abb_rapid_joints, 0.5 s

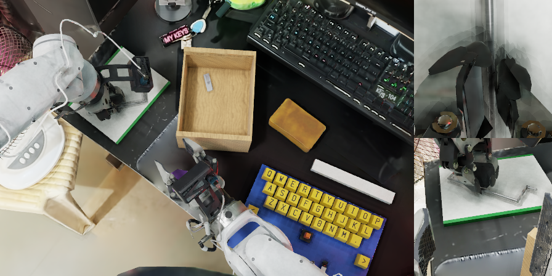R joints -66 -67 24 -85 -63 7 -14, 393 107 147, 64 77 -4, 77 -64 0, 60. L joints 19 -59 7 -48 36 -41 -31, 499 263 23, 9 -22 -97, -93 -37 0, 3. Camera 186 4 1079, 25 4 -97, 17 -98 0
T_ROB_R: MoveAbsJ [-65.8,-66.9,23.5,-84.6,-63.2,7.4,-14.2], vmax, fine, tool0;
T_ROB_R: g_MoveTo 59.5;
T_ROB_L: MoveAbsJ [19.5,-59.2,6.8,-47.5,36.2,-40.6,-31.4], vmax, fine, tool0;
T_ROB_L: g_MoveTo 3.2;

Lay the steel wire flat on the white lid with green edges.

T_ROB_L: MoveAbsJ [19.9,-60.1,6.9,-45.8,36.7,-41.0,-30.4], vmax, fine, tool0;
T_ROB_L: g_MoveTo 0.0;
